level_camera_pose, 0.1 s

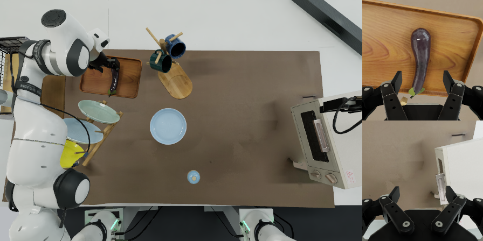R 489 531 95, 0 100 -1, 100 0 -2, 87. L -344 771 332, 3 100 -2, 100 -3 1, 71. Camera 866, 0 99 12, 100 0 0
R622633274500600499600500498087 L414693333503600498600497501071

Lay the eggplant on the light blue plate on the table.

R622633274500600499600500498088 L414696334500600499600500499071
